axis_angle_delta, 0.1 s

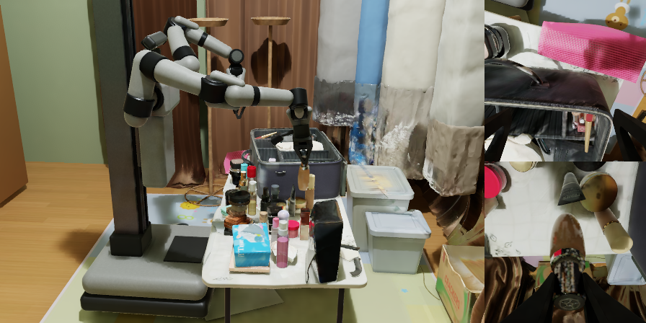R 536 -68 226, 14 2 -99, -2 100 2, 24. L 240 409 263, 1 0 -100, -26 97 -1, 90. Camera 494 -1752 829, -10 93 -34, 99 11 0

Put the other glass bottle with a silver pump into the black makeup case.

right position: -0.7 1.6 6.4; rotation: -0.17 -0.47 0.87 2.3; gripper: 1.8
left position: 0.0 0.0 0.0; rotation: -0.09 -0.70 -0.71 0.1
